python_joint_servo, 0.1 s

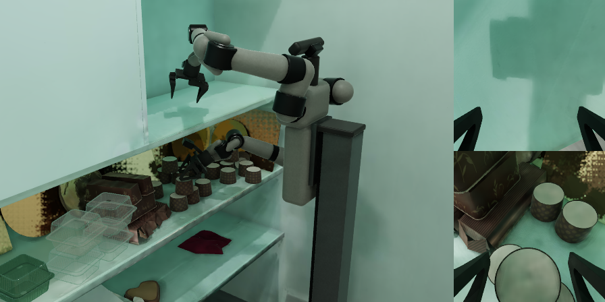R joints 9 5 -47 -122 -7 56 -1, 420 153 127, 60 58 -55, 69 -72 0, 74. L joints -100 54 -67 -106 103 82 12, 395 151 430, 29 2 -96, -66 -72 -22, 89. Camera -742 1469 858, 55 -76 -34, -81 -59 0
right.servo_j([0.155, 0.092, -0.814, -2.129, -0.114, 0.980, -0.019])
right.gripper.move(0.074)
left.servo_j([-1.751, 0.942, -1.170, -1.847, 1.805, 1.438, 0.207])
left.gripper.move(0.089)

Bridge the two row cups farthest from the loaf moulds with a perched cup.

right.servo_j([0.125, 0.114, -0.727, -2.139, -0.099, 0.907, -0.097])
right.gripper.move(0.075)
